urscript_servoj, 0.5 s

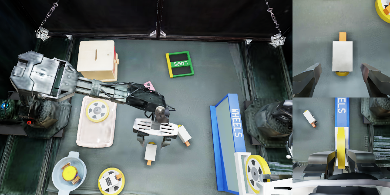R joints 55 -5 1 -13 109 145, -208 -276 268, 34 2 -94, 0 -100 -2, 13. L joints -2 29 -5 -26 69 -77, -117 13 69, -42 5 -91, 11 99 0, 61. Camera -201 28 784, 36 2 -93, 4 -100 -1
servoj([0.9665, -0.0959, 0.0234, -0.2189, 1.8966, 2.5225]) # right
rq_move(201) # right
servoj([-0.0361, 0.5047, -0.0852, -0.4583, 1.2104, -1.3468]) # left
rq_move(12) # left

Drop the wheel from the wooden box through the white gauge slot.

servoj([0.9719, -0.1084, 0.0792, -0.2205, 1.8399, 2.5411]) # right
rq_move(255) # right
rq_move(14) # left
